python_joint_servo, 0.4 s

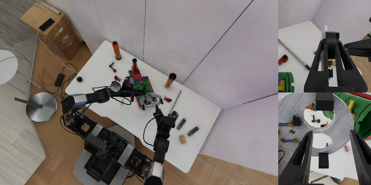R joints 16 92 -69 11 19 55, 367 -172 334, 68 51 -53, -14 -61 -78, 47. L joints -38 113 -85 -22 -19 -28, 393 -51 392, 54 -83 -12, -70 -52 49, 12. Camera 165 -159 1323, 22 14 -97, 53 -85 0
right.servo_j([0.271, 1.614, -1.207, 0.195, 0.334, 0.965])
right.gripper.move(0.047)
left.servo_j([-0.666, 1.974, -1.476, -0.387, -0.325, -0.492])
left.gripper.move(0.012)

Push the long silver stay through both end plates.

right.servo_j([0.156, 1.687, -0.981, 0.095, 0.328, 0.665])
right.gripper.move(0.049)
left.servo_j([-0.663, 1.972, -1.473, -0.397, -0.321, -0.491])
left.gripper.move(0.000)
